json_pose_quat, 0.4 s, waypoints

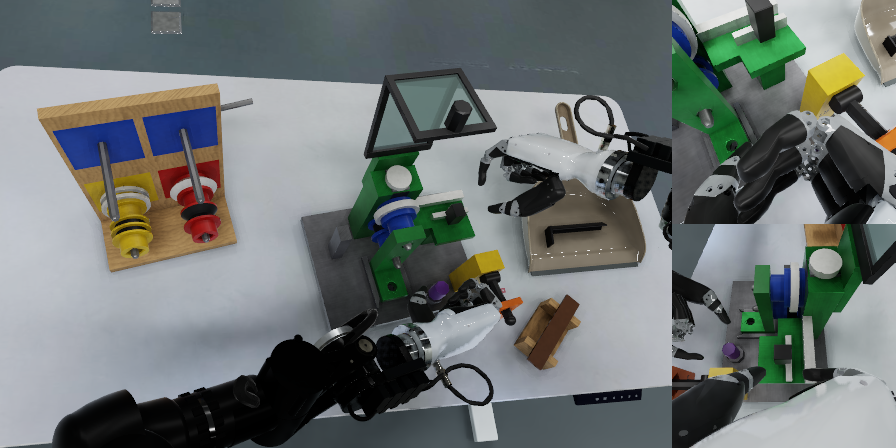R 446 -150 180, -12 63 -77, 98 19 0, 33, tips -34 97 197, -38 155 216, -44 110 161, -64 116 153, -85 122 146. L 322 -105 85, 60 -18 -77, -31 -95 -2, 60, tips 39 96 193, 41 186 204, 46 120 151, 68 124 144, 89 128 137. Camera 146 195 762, 39 -19 -90, -7 -98 18
{"right": {"position": [0.446, -0.150, 0.180], "rotation": [0.262, -0.598, -0.726, -0.216], "gripper": 0.033, "thumb": [-0.034, 0.097, 0.197], "index": [-0.038, 0.155, 0.216], "middle": [-0.044, 0.110, 0.161], "ring": [-0.064, 0.116, 0.153], "little": [-0.085, 0.122, 0.146]}, "left": {"position": [0.322, -0.105, 0.085], "rotation": [0.045, 0.930, -0.150, 0.332], "gripper": 0.060, "thumb": [0.039, 0.096, 0.193], "index": [0.041, 0.186, 0.204], "middle": [0.046, 0.120, 0.151], "ring": [0.068, 0.124, 0.144], "little": [0.089, 0.128, 0.137]}}

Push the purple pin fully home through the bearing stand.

{"right": {"position": [0.446, -0.151, 0.180], "rotation": [0.260, -0.595, -0.730, -0.215], "gripper": 0.038, "thumb": [-0.033, 0.098, 0.196], "index": [-0.038, 0.154, 0.216]}, "left": {"position": [0.326, -0.105, 0.082], "rotation": [0.064, 0.931, -0.185, 0.309], "gripper": 0.065, "thumb": [0.039, 0.097, 0.193], "index": [0.041, 0.185, 0.204]}}
